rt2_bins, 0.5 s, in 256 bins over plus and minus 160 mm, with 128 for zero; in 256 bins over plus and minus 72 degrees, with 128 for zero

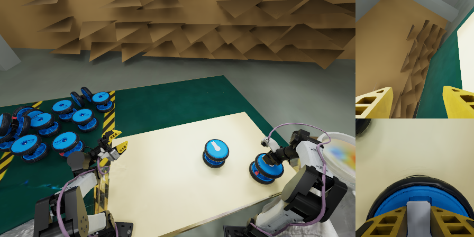R 327 -454 138, 31 23 -92, 59 -81 0, 22. L 316 277 285, 64 -76 13, -29 -40 -87, 53. Camera -71 19 842, 68 1 -73, 3 -100 2

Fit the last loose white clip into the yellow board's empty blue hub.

0 128 128 128 128 128 128 209 128 128 128 128 128 128 113
